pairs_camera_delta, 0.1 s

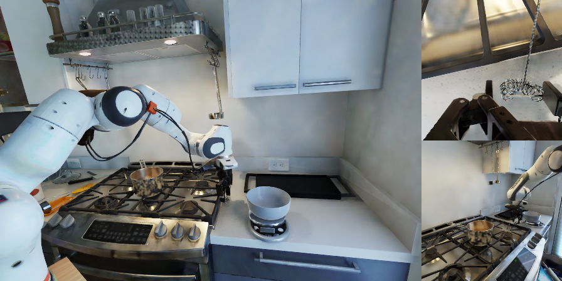R 71 268 974, 7 97 23, 45 -24 86, 61. Camera 566, -7 -96 -25

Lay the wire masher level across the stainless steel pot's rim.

position x=+6 y=+6 z=+8 rotation rx=+1.0 ry=-0.5 rz=-0.1 grip=-40
